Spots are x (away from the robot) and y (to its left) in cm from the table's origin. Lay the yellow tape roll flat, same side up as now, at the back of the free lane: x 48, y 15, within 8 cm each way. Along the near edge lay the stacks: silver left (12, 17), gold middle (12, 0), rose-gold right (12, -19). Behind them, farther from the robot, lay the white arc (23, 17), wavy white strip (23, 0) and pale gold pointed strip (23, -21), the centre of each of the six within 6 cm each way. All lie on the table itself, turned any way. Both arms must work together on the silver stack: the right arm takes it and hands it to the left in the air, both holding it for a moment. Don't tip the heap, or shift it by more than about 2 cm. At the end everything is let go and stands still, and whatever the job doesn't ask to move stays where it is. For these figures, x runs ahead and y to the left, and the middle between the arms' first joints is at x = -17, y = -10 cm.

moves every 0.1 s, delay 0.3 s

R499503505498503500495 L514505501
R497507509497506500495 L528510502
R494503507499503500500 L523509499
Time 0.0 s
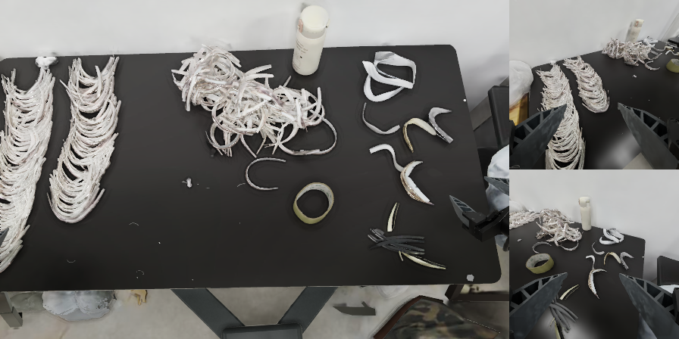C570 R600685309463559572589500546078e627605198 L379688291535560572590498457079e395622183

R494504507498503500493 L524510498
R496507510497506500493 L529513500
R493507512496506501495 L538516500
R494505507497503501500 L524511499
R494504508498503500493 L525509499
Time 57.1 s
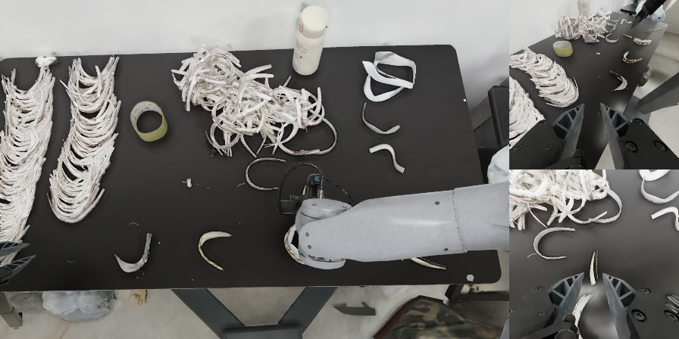C570 R529717311503590544600500493028e594614277 L394699279555571544563500422025e390604198

R531494514500487500500
R536493515500485500500
R528494512501490500500
R529495513501491500505
R530495514500486500505
R529495514500491499500
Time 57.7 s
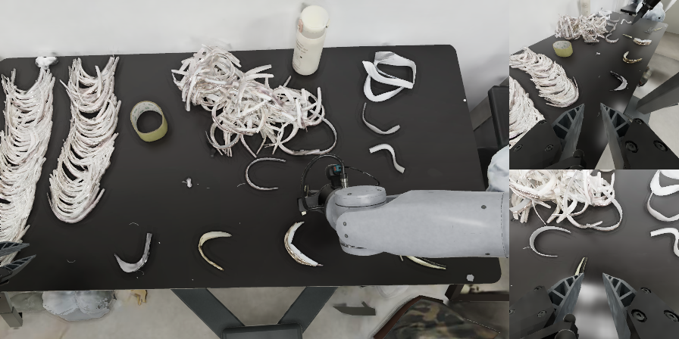C570 R540715316493590543599500516028e603609270 L394699279555571544563500422025e390604198

R529495514500491499500
R531496514500486500500
R529497513501491500500
R529497513501491500500
R530497514500486500500
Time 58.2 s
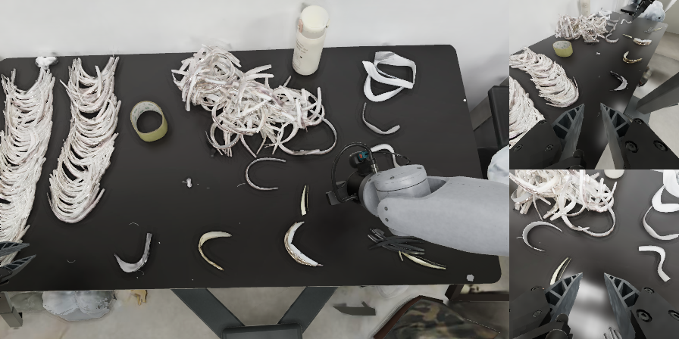C570 R550714321483590539592501538032e611605263 L394699279555571544563500422025e390604198

R529498513500491499500
R528498513500490499500
R530499513500485499500
R529499514501490499500
R528500513500490499500e499503502
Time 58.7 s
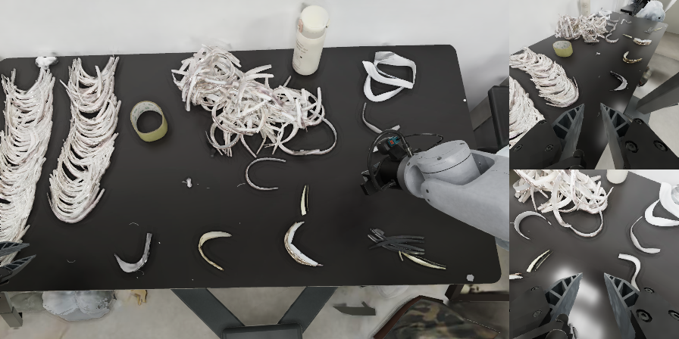C570 R563712327475590535582501557032e615603258 L394699279555571544563500422025e390604198

R530501513500486499500
R526501513500490499500
R522502510500491499500
R520502508500490500500
R522503508500492499500
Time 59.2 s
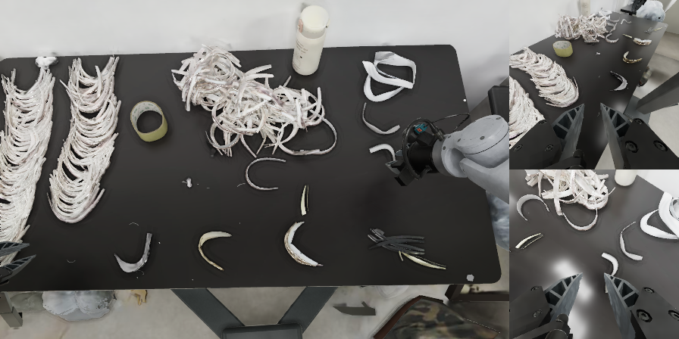C570 R576712334468590529567500574032e614603259 L394699279555571544563500422025e390604198

R518503506499493499500
R511503504499495499500
R509503504500496499500
R507502502500496499500
R508502502499497499500
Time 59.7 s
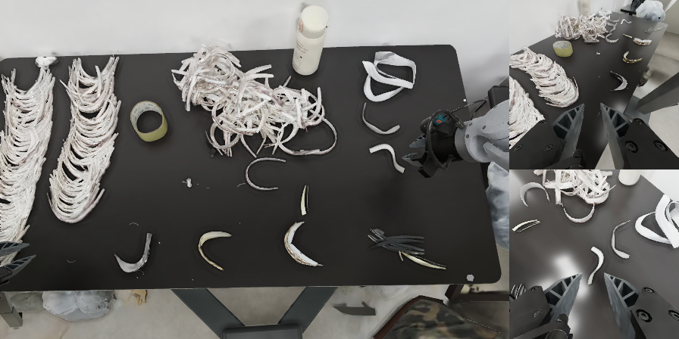C570 R585712338464590524555500584032e611604263 L394699279555571544563500422025e390604198

R507501502499497500500
R506501502500497500500
R506502502500497500500
R505502501
R504501502500498499500
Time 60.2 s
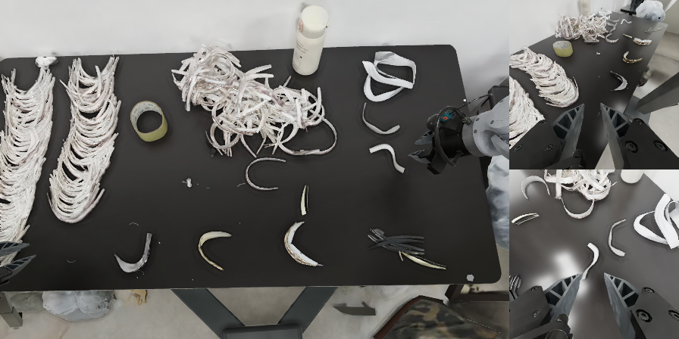C570 R588713339463590521550500587032e609606265 L394699279555571544563500422025e390604198

hold
hold
hold
hold
R492506505
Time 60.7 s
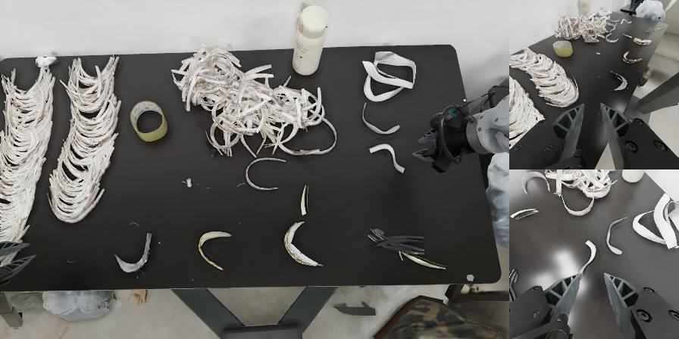C570 R590713340463591520547500588032e607607267 L394699279555571544563500422025e390604198

R483512510
R475519512
R474523513
R480524509
R486524506
R493519503
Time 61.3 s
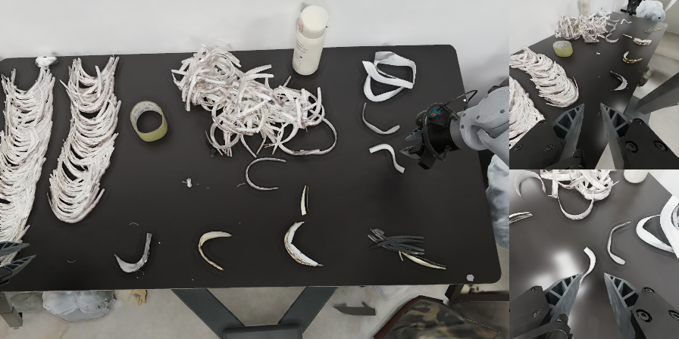C570 R583718344463591520547500588032e603611270 L394699279555571544563500422025e390604198

R495515502
R498508502500500500467
R498503501500500500467
R499500500500500501480
R499499500500500501491
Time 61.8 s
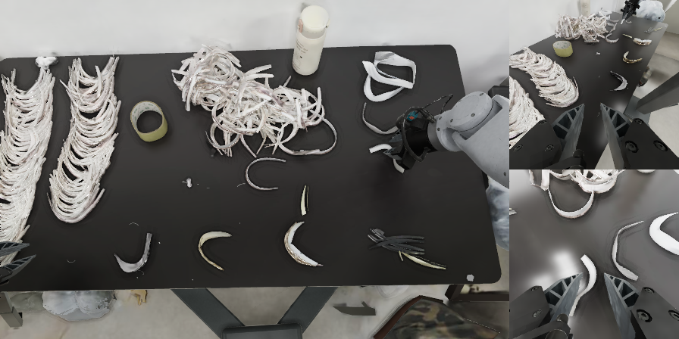C570 R578727346463591520547500588026e597619274 L394699279555571544563500422025e390604198

R500500500500500500491
R500500501500501500491
R500490501
R500479501
R501463502
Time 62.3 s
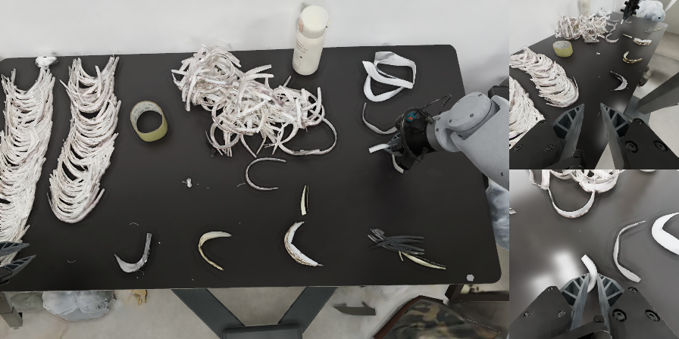C570 R578727346462591519547500589010e597618274 L394699279555571544563500422025e390604198

R502452502
R502466503
R501486503
hold
hold
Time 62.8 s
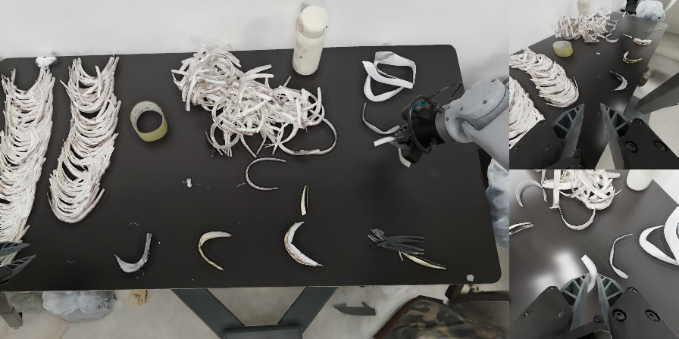C570 R577714346463591519547500588010e601609272 L394699279555571544563500422025e390604198

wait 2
R486499494
R472497489500501500491
R476496492
R477495493500501501491
R472495492501503500491
R462494489
